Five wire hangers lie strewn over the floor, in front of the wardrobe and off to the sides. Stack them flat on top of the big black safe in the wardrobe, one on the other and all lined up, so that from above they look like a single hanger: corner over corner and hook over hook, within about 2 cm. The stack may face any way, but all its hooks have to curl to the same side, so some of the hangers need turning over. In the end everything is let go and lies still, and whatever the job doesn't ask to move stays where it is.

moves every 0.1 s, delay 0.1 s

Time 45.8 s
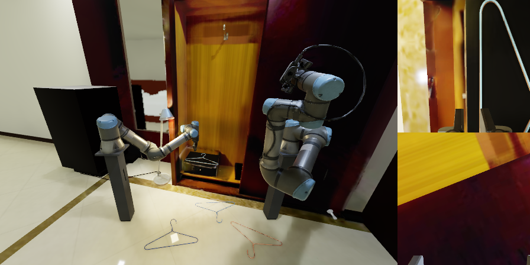C521 R608501442511477597523406475087 L494692602499600501524499597017

R445548453510508477500
R436558446512509473500
R463539470507506484500
R484519487504503493500
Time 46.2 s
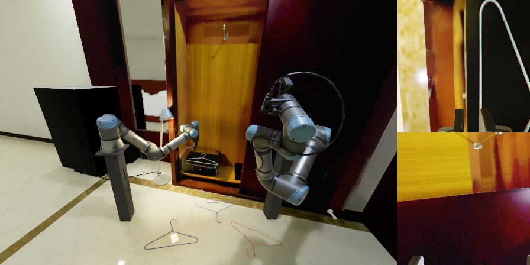C521 R591517427511463592495407463087 L494692602499600501524499597017

R496505497
hold
hold
hold
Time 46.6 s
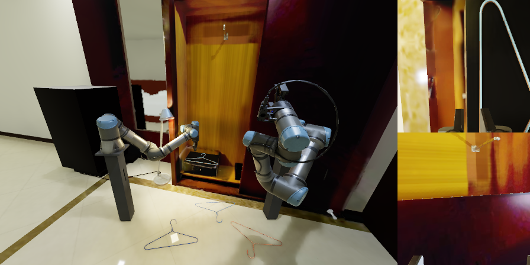C521 R590518426512461591493408462087 L494692602499600501524499597017

R496501497501500499500
R484504486503500496500
R467509470507500492500
R449517454511500488500
R435526442514500485500
R423539432517500482500
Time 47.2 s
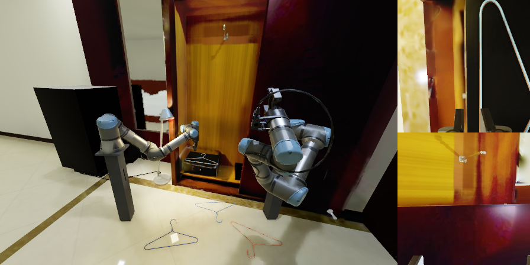C521 R573523411506449586482415451087 L494692602499600501524499597017

R416554426519501479500
R412570424520501477500
R412586424522501476500
R415601428522501475500
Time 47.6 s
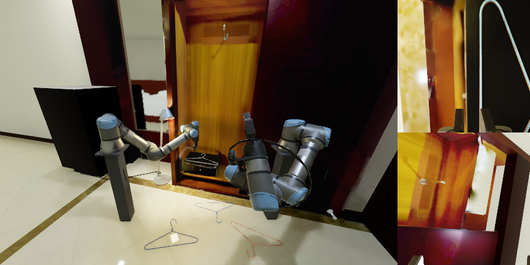C521 R542547384490430571460438433087 L494692602499600501524499597017

R422615434523501475500
R433623444522501475500
R444627454522500476500
R455625464520500477500
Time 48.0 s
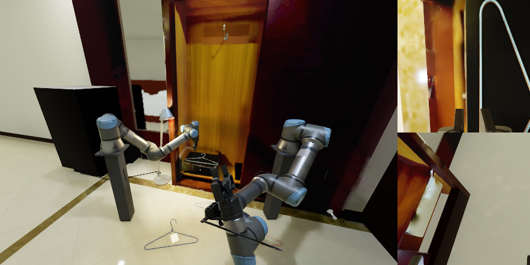C521 R516590362466420549445475420087 L494692602499600501524499597017

R466619474518500479500
R476606483516501482500
R485591490514501485500
R491568495510501489500
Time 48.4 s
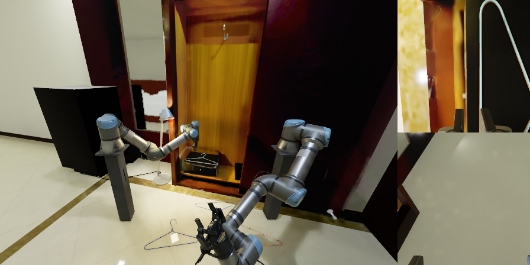C521 R507626354448421533443503418087 L494692602499600501524499597017

R496542498506500494500
R498519500502500497500
hold
R500497500
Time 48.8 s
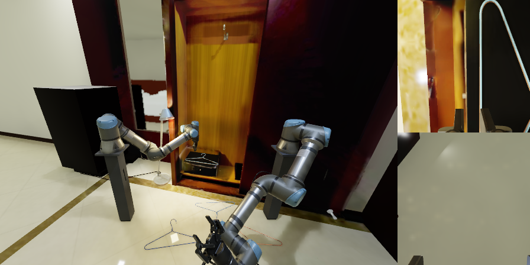C521 R505641354442423528443513419087 L494692602499600501524499597017

hold
hold
hold
hold
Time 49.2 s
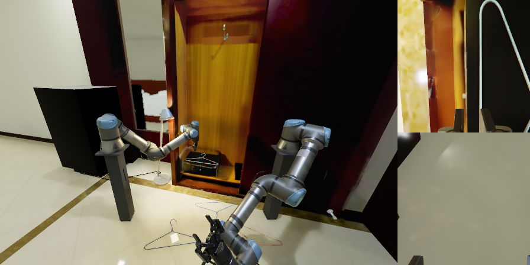C521 R505641354442423528443513419087 L494692602499600501524499597017

hold
R498504498502500499500
R492516492507502495500
R484536483515504488500
R477555477524506482500
R474573473531506477500
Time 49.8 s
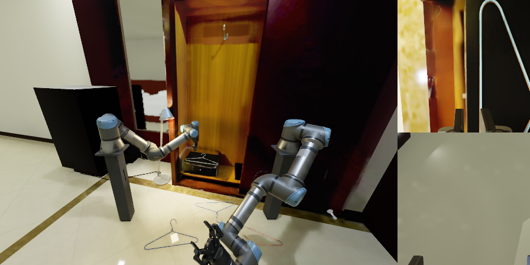C521 R500653348433428518443534425087 L494692602499600501524499597017

R476593475537506474500
R483610479542506471500
R494623489546505469500
R509634500549503467500
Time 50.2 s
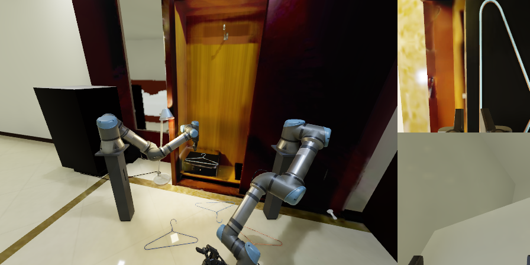C521 R495693341411454492461583461087 L494692602499600501524499597017

R526638515550500466500
R544635529551497466500
R561627544549495466500
R574611554546493467500
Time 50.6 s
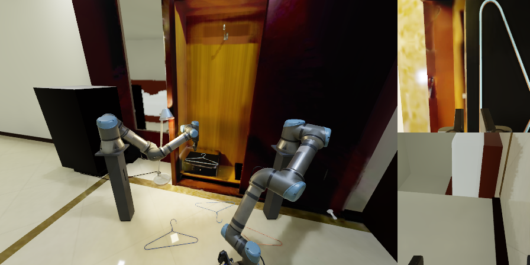C521 R509743350403508476502597523087 L494692602499600501524499597017

R583594561542492468500
R586574564538490470500
R582554561532491473500
R572537554525492478500
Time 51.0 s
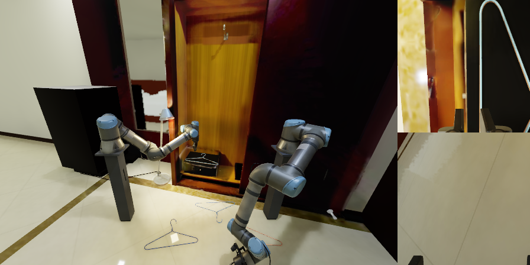C521 R541774374418555482530567568087 L494692602499600501524499597017

R555523541518494484500
R534511525511496490500
R513503510504498495500
hold
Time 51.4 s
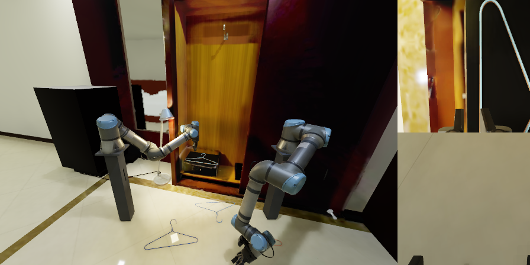C521 R557780385429570489535549580087 L494692602499600501524499597017

R498498499
R497498499
R497498499
R498498499
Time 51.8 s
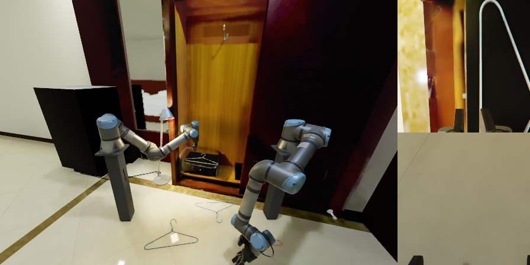C521 R556780385429570488535549580087 L494692602499600501524499597017

hold
hold
hold
hold
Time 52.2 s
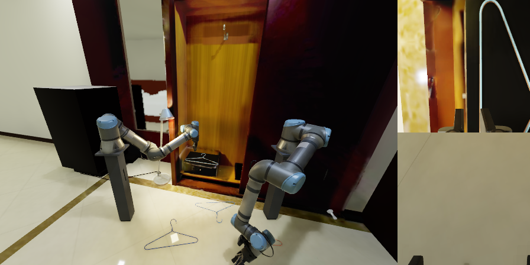C521 R556780385429570488535549580087 L494692602499600501524499597017

R506503505501500499500
R522510519504499494500
R547519540507497487500
R574523560509495480500
R595519571509494476500
R613509577509494473500
